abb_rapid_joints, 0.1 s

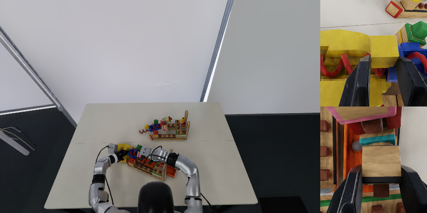R joints -106 -27 84 21 78 60 8, 354 27 99, 35 28 -89, 90 -36 24, 31. L joints -50 53 -23 38 -60 38 -38, 408 194 82, 66 -58 -47, -41 -81 42, 24. Camera -64 -9 1015, 67 -3 -74, -4 -100 0
T_ROB_R: MoveAbsJ [-105.6,-26.9,84.0,21.0,77.9,60.3,8.5], vmax, fine, tool0;
T_ROB_R: g_MoveTo 31.2;
T_ROB_L: MoveAbsJ [-50.3,53.4,-22.7,38.1,-60.1,37.6,-38.2], vmax, fine, tool0;
T_ROB_L: g_MoveTo 24.1;

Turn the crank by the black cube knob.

T_ROB_R: MoveAbsJ [-103.0,-27.1,76.8,15.5,82.1,66.4,1.0], vmax, fine, tool0;
T_ROB_R: g_MoveTo 18.9;
T_ROB_L: MoveAbsJ [-50.0,53.4,-23.6,38.0,-59.9,38.8,-38.9], vmax, fine, tool0;
T_ROB_L: g_MoveTo 9.2;
